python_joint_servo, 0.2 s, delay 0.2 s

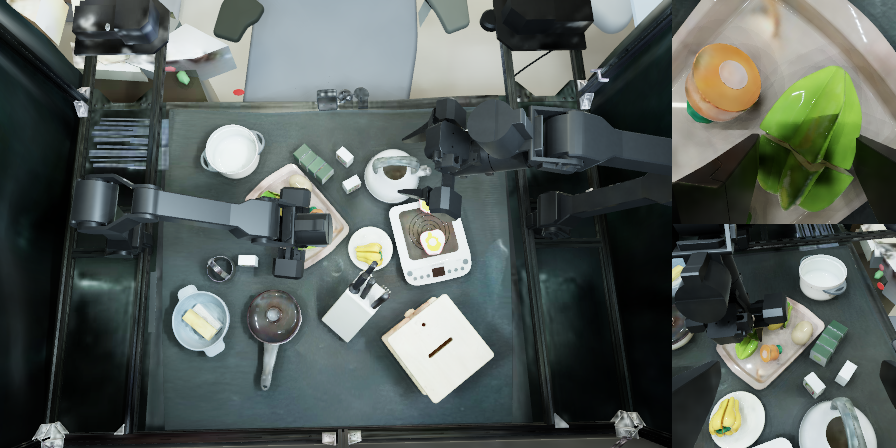R joints -1 69 77 -46 0 1, 53 -113 300, 12 78 -62, 99 -16 -1, 86. L joints -12 106 70 -43 -8 6, -3 86 32, 12 -20 -97, -98 14 -15, 45. Camera -189 17 1000, 21 -1 -98, -5 -100 0
right.servo_j([-0.020, 1.211, 1.352, -0.807, 0.007, 0.016])
right.gripper.move(0.086)
left.servo_j([-0.203, 1.855, 1.225, -0.751, -0.138, 0.100])
left.gripper.move(0.045)

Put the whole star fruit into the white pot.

left.servo_j([-0.203, 1.848, 1.240, -0.774, -0.138, 0.100])
left.gripper.move(0.020)
